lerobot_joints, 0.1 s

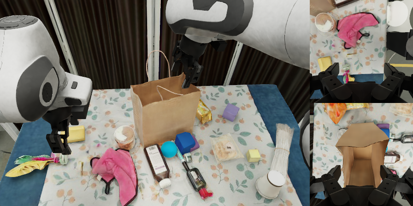R joints 19 6 -5 -110 16 115 33, 549 -50 294, -7 23 -97, -94 -34 -2, 75. L joints 0 -40 1 -154 0 112 45, 325 253 290, -3 0 -100, -100 -1 3, 85. Camera -9 29 818, 65 0 -76, 0 -100 0
{"right_j1.pos": 18.9, "right_j2.pos": 6.1, "right_j3.pos": -4.6, "right_j4.pos": -110.3, "right_j5.pos": 16.1, "right_j6.pos": 115.0, "right_j7.pos": 32.7, "right_grip.pos": 88, "left_j1.pos": -0.4, "left_j2.pos": -39.8, "left_j3.pos": 0.9, "left_j4.pos": -153.9, "left_j5.pos": 0.4, "left_j6.pos": 112.3, "left_j7.pos": 44.9, "left_grip.pos": 100}

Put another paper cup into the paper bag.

{"right_j1.pos": 17.4, "right_j2.pos": 0.8, "right_j3.pos": -5.5, "right_j4.pos": -115.4, "right_j5.pos": 15.3, "right_j6.pos": 113.6, "right_j7.pos": 30.7, "right_grip.pos": 88, "left_j1.pos": -0.4, "left_j2.pos": -39.8, "left_j3.pos": 0.9, "left_j4.pos": -153.9, "left_j5.pos": 0.4, "left_j6.pos": 112.3, "left_j7.pos": 44.9, "left_grip.pos": 100}
